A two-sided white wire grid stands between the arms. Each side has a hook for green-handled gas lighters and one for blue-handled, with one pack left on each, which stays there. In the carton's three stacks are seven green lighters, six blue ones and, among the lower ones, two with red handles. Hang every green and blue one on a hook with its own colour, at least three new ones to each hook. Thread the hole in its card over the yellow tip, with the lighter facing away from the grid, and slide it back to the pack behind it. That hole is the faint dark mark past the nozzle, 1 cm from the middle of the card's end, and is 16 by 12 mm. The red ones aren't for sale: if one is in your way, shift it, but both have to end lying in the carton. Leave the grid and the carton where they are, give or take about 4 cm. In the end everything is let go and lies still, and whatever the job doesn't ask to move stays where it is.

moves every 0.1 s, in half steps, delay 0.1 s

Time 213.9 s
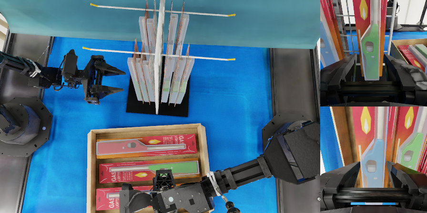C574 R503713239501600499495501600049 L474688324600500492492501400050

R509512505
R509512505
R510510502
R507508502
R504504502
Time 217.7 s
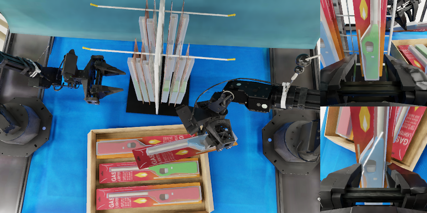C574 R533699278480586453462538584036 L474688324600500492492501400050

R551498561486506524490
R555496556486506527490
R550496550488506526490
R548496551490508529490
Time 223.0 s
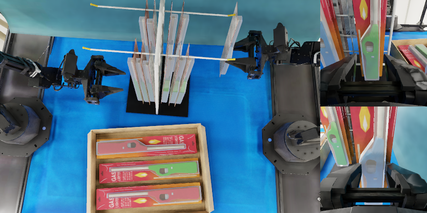C574 R552689349401513507507500600036 L474688324600500492492501400050

R486508502501500494490
R486510502499500493490
R487506500
R488504502
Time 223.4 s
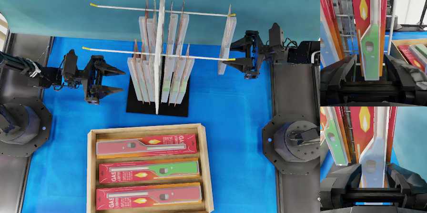C574 R549690349401516507507499600036 L474688324600500492492501400050

R486500502
R483502501
R483502501
R490500501
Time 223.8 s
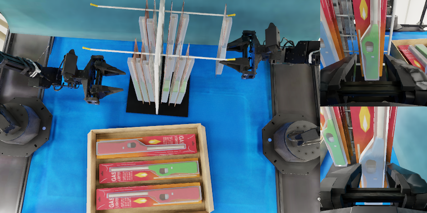C574 R547691349402516507507499600036 L474688324600500492492501400050

R496500501
hold
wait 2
R470502502497500503490
R440504503498500507490
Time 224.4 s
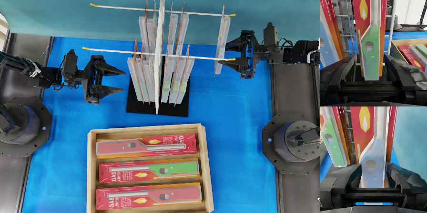C574 R545691350402516508508500600036 L474688324600500492492501400050

R439504499
R434502503501498507490
R431500508502500509490
R445502507501502507490
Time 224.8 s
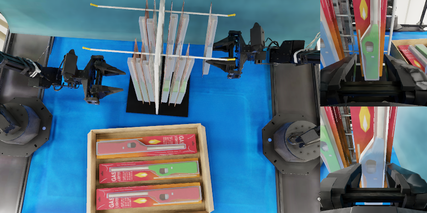C574 R535691350401512507507502600036 L474688324600500492492501400050

R442502502501500507490
R431502505502500509490
R423502505502500512490
R425502500502500512490
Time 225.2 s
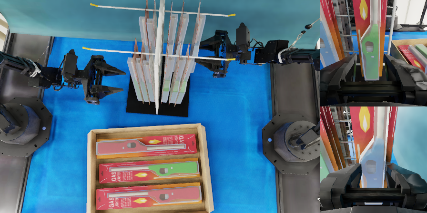C574 R524692352400506507508502600036 L474688324600500492492501400050

R449502501502500509490
R469502497
R486502499
R493504498
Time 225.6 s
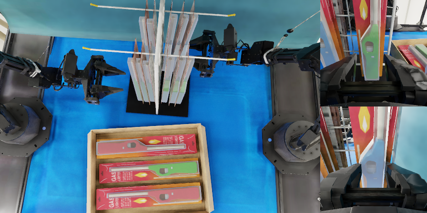C574 R515691353400500508508502600036 L474688324600500492492501400050

R497504497502498499515
R498504494500498497515
R498504494500498497513
R498498494
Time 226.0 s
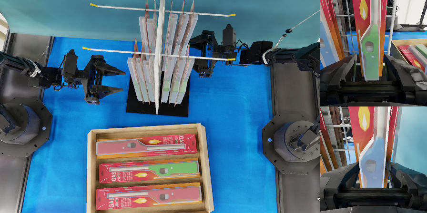C574 R515692353400501508508502600049 L474688324600500492492501400050

R499498496
R500496497
hold
R529498497
R560498497
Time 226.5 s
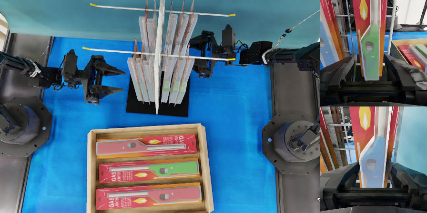C574 R515693352400502507507501600049 L474688324600500492492501400050

R564494499
R557494487499496493500
R545496457497484484500
R530500439495478475500
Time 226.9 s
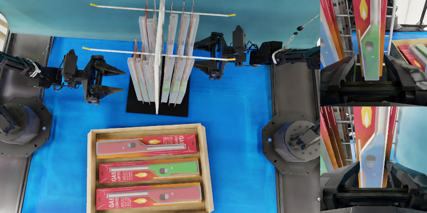C574 R523692349400505503503502600049 L474688324600500492492501400050

R519504435494476471500
R510508431496476467500
R505508425496474464500
R502508418496474464500
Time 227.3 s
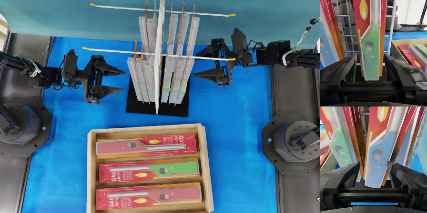C574 R525693337403522488489506599049 L474688324600500492492501400050

R500508416499476464500
R501508413500476466500
R501506413500478466500
R501504439501484476500
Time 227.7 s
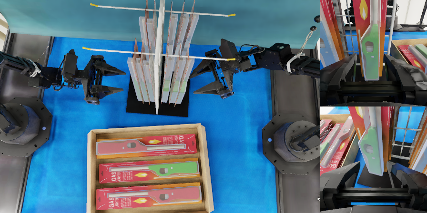C574 R524694322413541472475512596049 L474688324600500492492501400050

R501504442502486477500
R502504433501486473500
R499502443502488477500
R496502439501486476500
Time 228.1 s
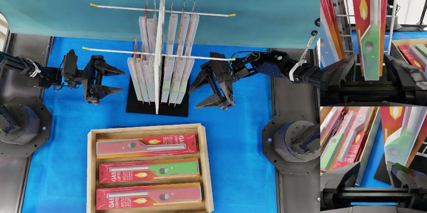C574 R524695310424554464468517593049 L474688324600500492492501400050

R494500434500488472500
R493498445502490477500
R491496442505488478500
R488498439505490472500
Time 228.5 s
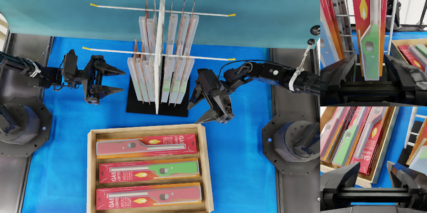C574 R524696297437565458464524590049 L474688324600500492492501400050

R487494451505492478500
R481494446506492476500
R477494444507496471500
R480494457505496481500
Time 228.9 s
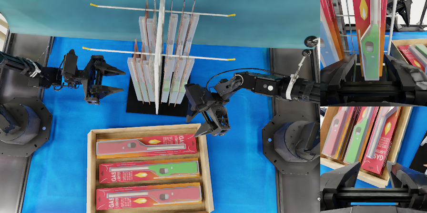C574 R522695285454577456466530589049 L474688324600500492492501400050

R474500457508498478500
R464502457510502471500
R453506443515502464500
R446506438517502465500
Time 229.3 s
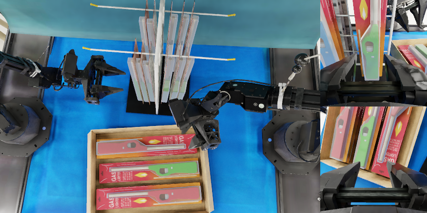C574 R518695278466585459471531590049 L474688324600500492492501400050

R445510447521506466500
R446514454524508469500
R450520459528510471500
R455522462531512474500
